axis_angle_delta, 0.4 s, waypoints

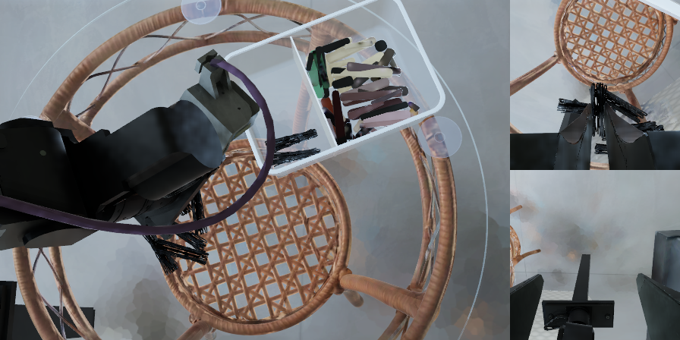R 275 -439 323, 50 0 -87, 2 -100 1, 87. L 140 110 25, 32 -30 -90, -70 -72 -1, 10. Camera 13 -29 700, 21 9 -97, 2 -100 -9

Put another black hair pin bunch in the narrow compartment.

right position: 0.0 0.0 0.0
left position: 0.1 0.1 1.6; rotation: -0.89 -0.45 0.11 2.3; gripper: 0.0
